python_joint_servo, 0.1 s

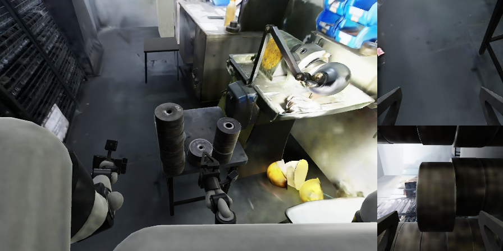R joints 30 3 -16 -92 79 -5 -25, 506 -40 99, 99 17 1, 0 0 -100, 88. L joints -12 4 26 -41 -23 -1 -15, 577 361 -1, 75 10 -66, -2 -98 -18, 89. Torso joints 553. Base. Camera 64 58 723, 72 -5 -69, -3 -100 4
right.servo_j([0.522, 0.055, -0.273, -1.614, 1.376, -0.080, -0.433])
right.gripper.move(0.088)
left.servo_j([-0.201, 0.062, 0.457, -0.715, -0.403, -0.021, -0.259])
left.gripper.move(0.089)
torso.move(0.553)
base.move(0.000, 0.000, 0.000)

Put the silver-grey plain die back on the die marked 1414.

right.servo_j([0.556, 0.081, -0.282, -1.672, 1.377, -0.081, -0.397])
right.gripper.move(0.090)
